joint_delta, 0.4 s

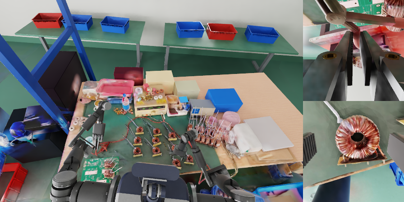R joints -63 85 63 -105 22 126 46, 379 -180 76, -3 2 -100, -18 -98 -1, 74. L joints -135 -72 127 -71 -65 142 -40, 361 449 182, -73 4 -68, -4 -100 -2, 8. Camera -114 9 1329, 66 4 -75, 9 -100 3

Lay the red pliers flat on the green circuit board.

R501484487501525492525501 L601624500343439489494492
